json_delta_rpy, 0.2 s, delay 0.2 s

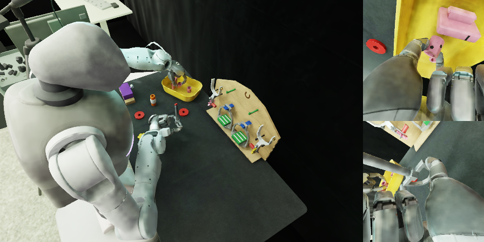R 407 38 99, 100 1 -7, 0 -100 -9, 64, tips -58 -60 202, -56 -139 201, -27 -79 96, -7 -82 91, 12 -87 82. L 583 317 58, 2 -1 -100, 100 4 2, 25, tips -49 78 194, -50 114 195, -26 79 97, -7 82 92, 11 86 82. Camera 86 -554 926, 32 54 -78, 86 -51 0

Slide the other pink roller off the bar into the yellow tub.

{"right": {"grip": 0.22}, "left": {"position": {"x": 0.6, "y": 0.5, "z": -9.6}, "grip": 0.00}}
